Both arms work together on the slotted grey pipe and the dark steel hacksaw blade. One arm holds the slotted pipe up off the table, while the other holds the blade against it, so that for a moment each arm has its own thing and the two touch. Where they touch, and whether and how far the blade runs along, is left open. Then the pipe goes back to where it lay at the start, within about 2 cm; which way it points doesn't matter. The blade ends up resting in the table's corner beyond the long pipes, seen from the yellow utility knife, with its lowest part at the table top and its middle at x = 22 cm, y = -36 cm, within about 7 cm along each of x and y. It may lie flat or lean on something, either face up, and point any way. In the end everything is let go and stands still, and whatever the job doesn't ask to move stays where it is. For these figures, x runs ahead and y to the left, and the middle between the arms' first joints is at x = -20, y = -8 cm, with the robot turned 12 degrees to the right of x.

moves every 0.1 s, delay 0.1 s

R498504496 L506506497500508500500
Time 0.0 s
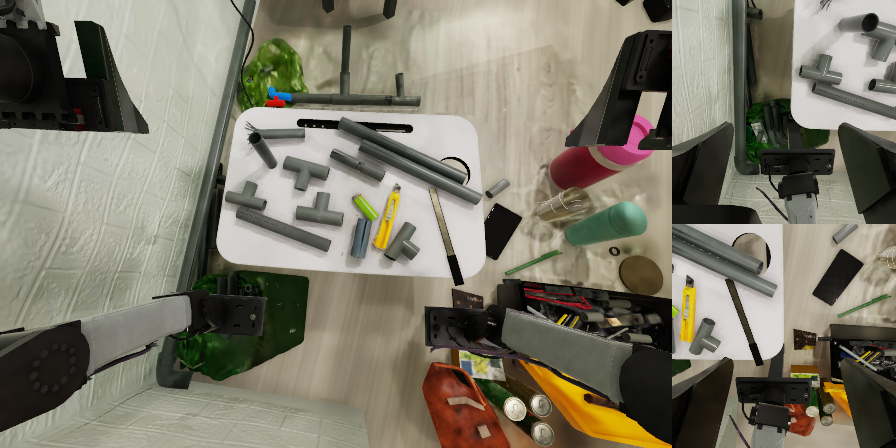C577 R583583298501589545600501497087 L419583304503588547600500494087

R495508492499498500500 L512511494501516500500
R492514486498497499460 L518516492501523500463
R489513482500496499460 L522513492503527499463
R486513479501495498474 L524511493505529499477
R486514478501495498500 L524512494504530499500
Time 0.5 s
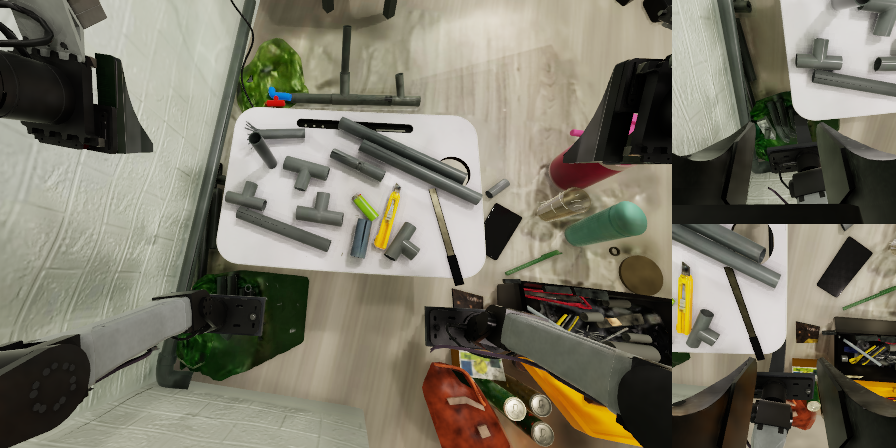C577 R581590294498591541600502499047 L423590301512590541597500474050

R487517479500495498500 L524514494504531499500
R488520479499495498500 L524515494504531499500
R489521479498495498500 L524516492504531499500
R489521479498495497500 L525515492504531499500
R489521478499495497500 L525515492504531498500
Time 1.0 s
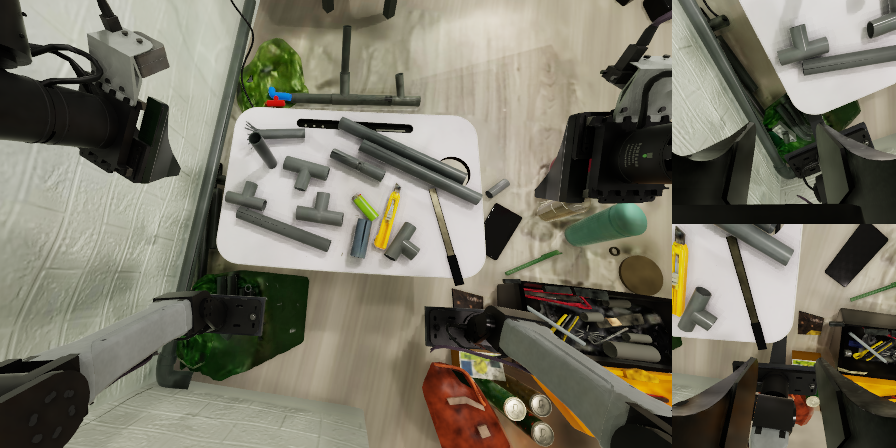C577 R575599285497593537600501506047 L430599298525591534582499443050

R488522478499496498500 L524516492504530498500
R489522478499497498500 L524518491503530498500
R489522479499497498500 L524518490503530498500
R488523479498498498500 L525518490504531498500
R488524478498498499500 L525519489504530498500
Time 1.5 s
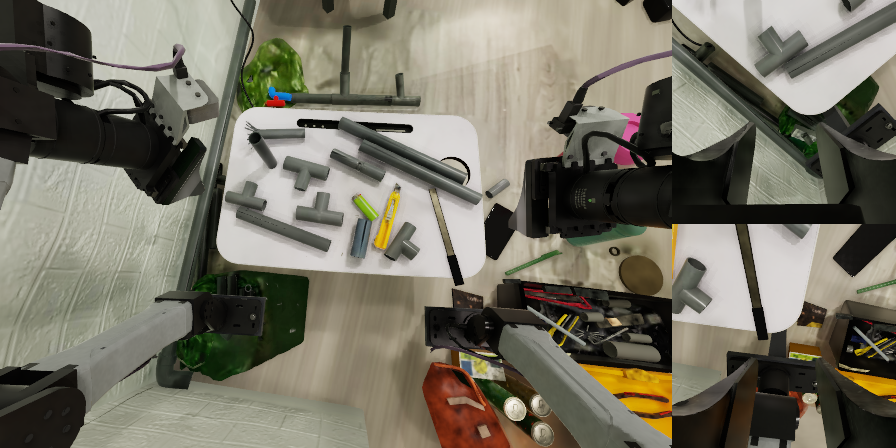C577 R570609277496594533599500514047 L438608296534591523558499418050

R489525479498498499500 L525519489504530498500
R490525479498499499500 L525520489503530498500
R490526481499499498500 L525522489503530497500
R490527483499499498500 L525524488502530497500
R491529485499500499500 L525526488502529497500
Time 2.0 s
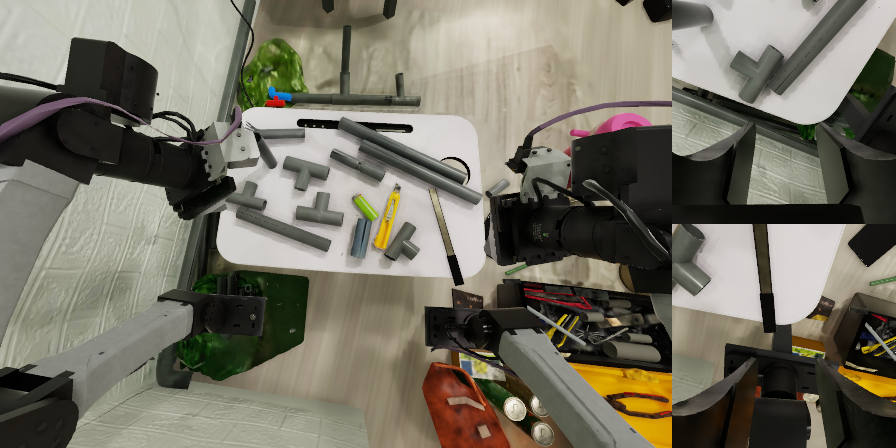C577 R565620269495596528598499520047 L446618292539591510526499403050

R492530488499500499500 L525527488502529497500
R493532492 L524530488501529497500
R493532495501501499500 L523533489500529497500
R495529499 L521536490499527498500
R496524502502502499500 L519535491498525498500
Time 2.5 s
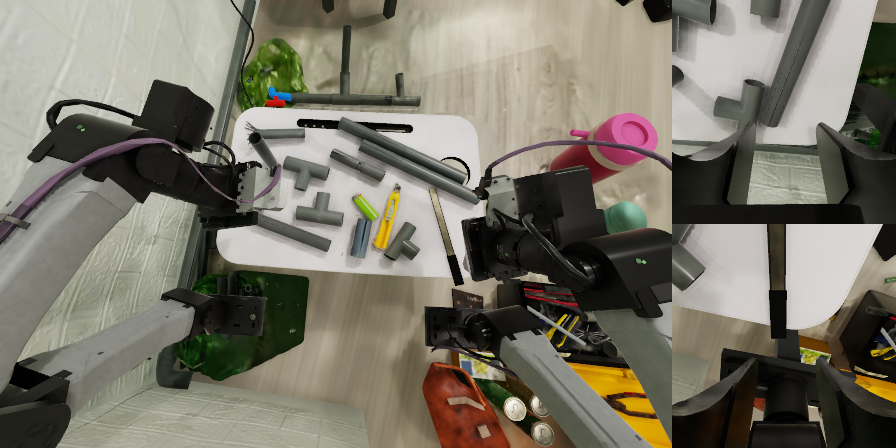C577 R562634264495597524597499523047 L453631289540592497492500400050

R498518504502502499500 L516529492498521497500
R499513504 L512524494499517497500
R500511503 L509520494498514497500
R500510501 L508517493498511497500
R500508499 L507515493497510497500
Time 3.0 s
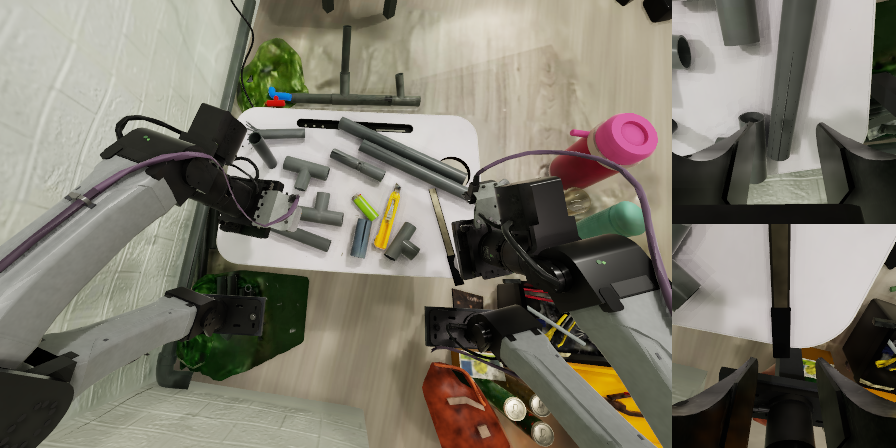C577 R561639266495596528598499522047 L456640289538592489473500404050

R500507498 L507513492497508497500
R501507498 L507512491496508497500
R501507497 L506511490496507498500
R501505497 L505506491496505498500
R500502496498500500500 L503501492497503498500
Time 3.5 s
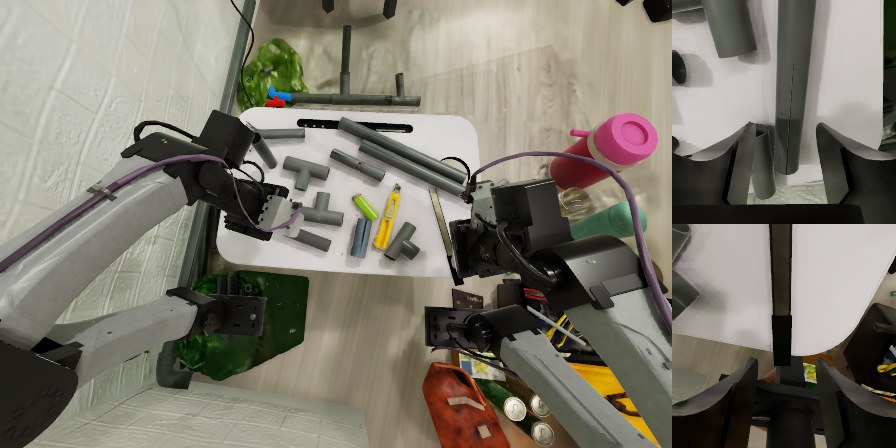C577 R560640267495596528598499522047 L457644289537592487467501406050

R501502496 L502499492497502499500
R501502496 L503499492497502499500
R500501496 L502499492497502499500
R500501495 L502499492497502499500
R500501496 L502500492497502499500
R500501496 L503499492497502498500
R500501496 L502500492497502499500
R500501496 L502499492497502499500
R501501496 L502499492497502499500
R501501496 L502499492497502499500
R500501496 L502500492497502499500
R500501496 L502500491496502499500
R500501496 L502500492496501499500
R499509493 L502507491496502499500
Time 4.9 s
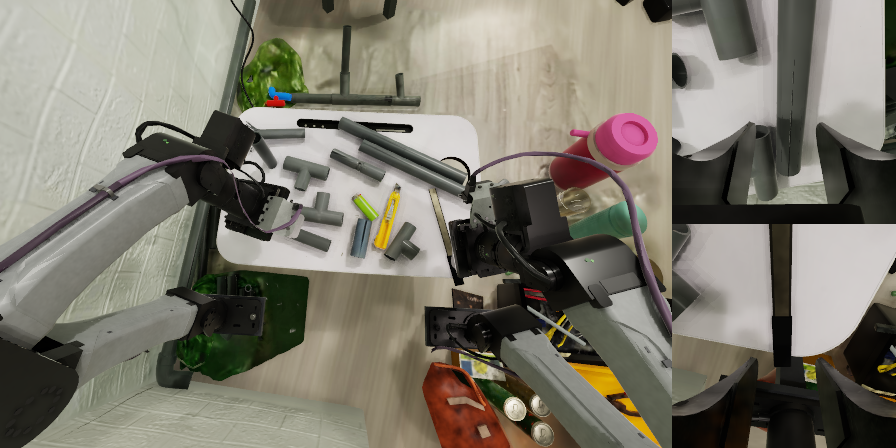C577 R560641267495596528598499522047 L457644289537592487466501406050

R498517491497500499500 L502514490496503499500
R498523490497500499500 L502520490496503499500
R498523492 L502522490497503499500
R499518496 L503519493498503498500
R500516499 L503515495498502498500
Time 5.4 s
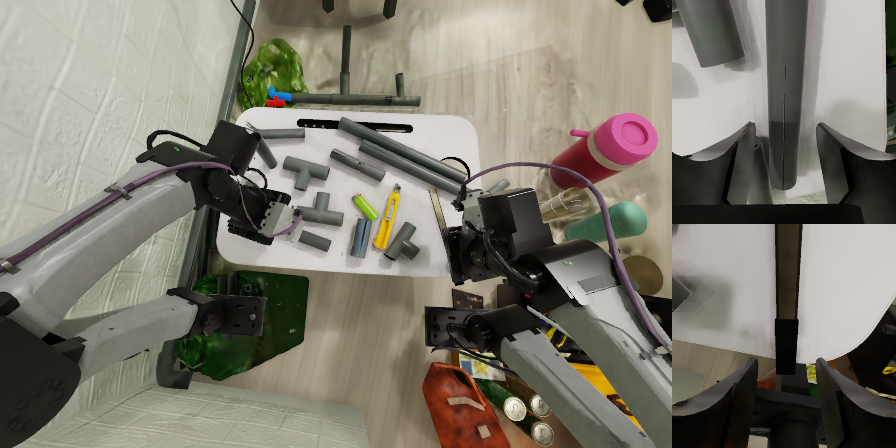C577 R560648264495597525597499523047 L457650287536592486464499407050

R500514500 L504512496498502498500
R501513499 L503511496498501498500
R501513498 L503510494497501498500
R501513498 L503510494497501498500
R502513497 L502508494497501499500
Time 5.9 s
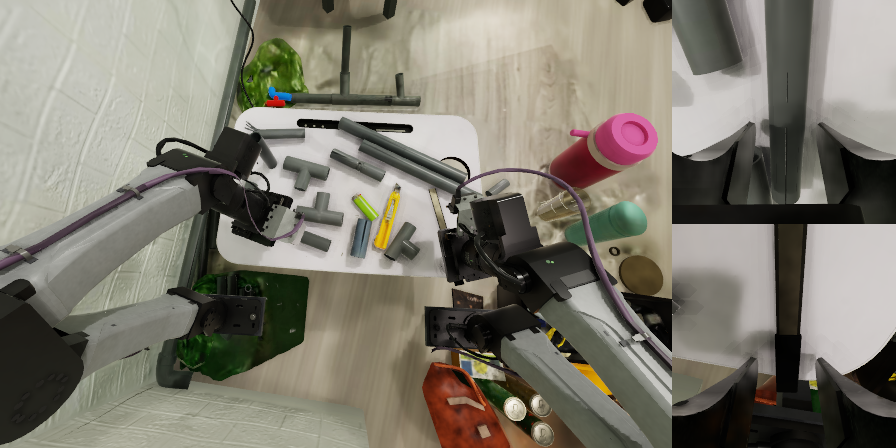C577 R559653264495597525597499523047 L457653288537592486464501407050

R502513496498501499500 L502507493497501499500
R502515496 L502505493497501499500
R502517496 L502505492496501499500
R502517496499501499460 L502504491496501499460
R501517496499501499460 L501504491496501499460
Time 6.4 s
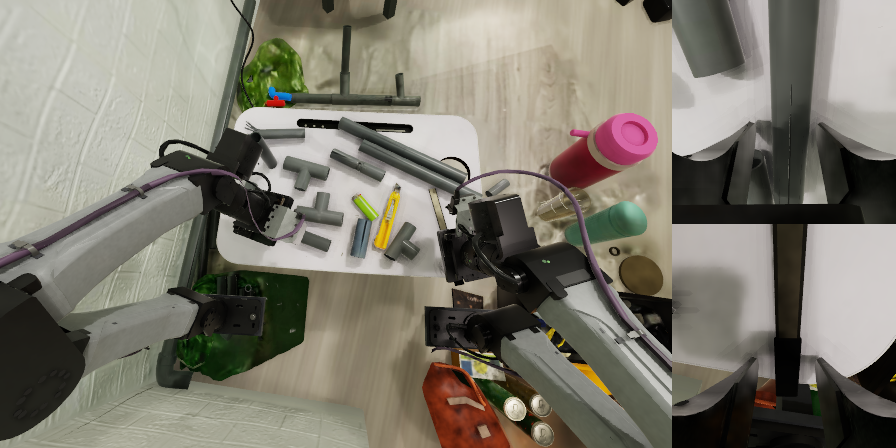C577 R560653265495596527597498523030 L457654288537592487464501407036

R501517493497501500470 L501503491496501499465
R500500500500500500482 L500500500500500500472
R500500500500500500482 L500500500500500500472
R500500500500500500482 L500500500500500500472
hold
R501493493 L500487498
R503485486502500500490 L501474497500500499490
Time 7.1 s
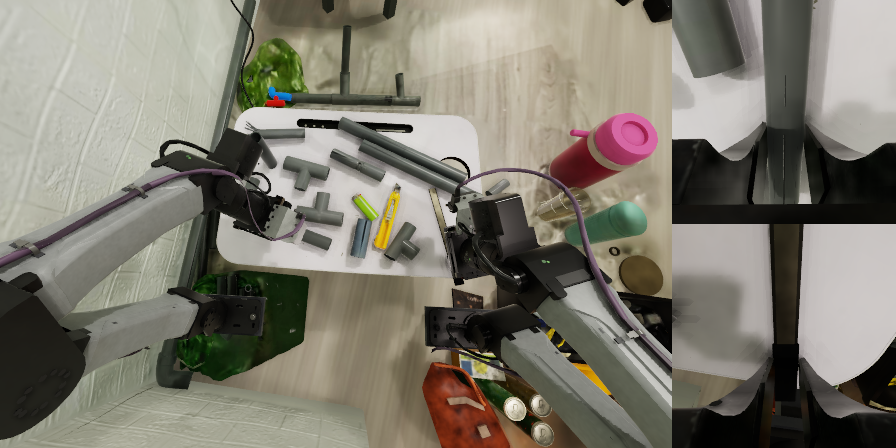C577 R560653266495596528597498523019 L458654289537592487464502407029

R501469486503500501490 L506456492499496496490
R498456488504500501490 L512441487497492494490
R495450492502500501490 L517450485495489493490
R494451492501500501490 L520464484492487493490
R495455490499500500490 L521478485490485493490
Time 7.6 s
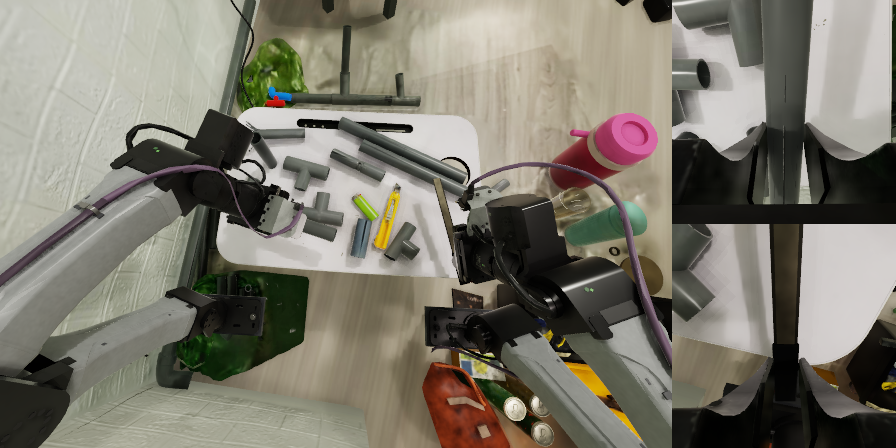C577 R557637267490592538597500525019 L462639289543590494470508405029

R498469488 L516485489492487494490
R493471493497498499490 L519485494494487493490
R488471498496495500490 L523484500497486492490
R482465504496492501490 L528484503498485490490
R486474503497495501490 L524485505500488491490
